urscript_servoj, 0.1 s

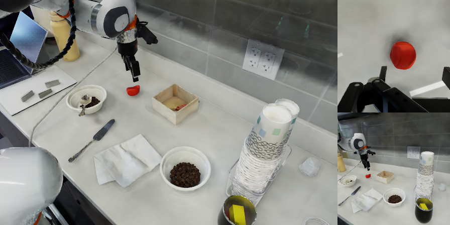R joints 59 35 -30 -102 23 134 -144, 567 351 106, 4 2 -100, -32 -95 -3, 81. Camera 76 -346 695, 51 51 -69, 70 -71 0
servoj([1.0320, 0.6128, -0.5312, -1.7863, 0.3970, 2.3325, -2.5103])
rq_move(22)

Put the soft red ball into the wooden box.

servoj([0.9895, 0.6675, -0.4835, -1.7095, 0.3852, 2.2776, -2.5109])
rq_move(21)
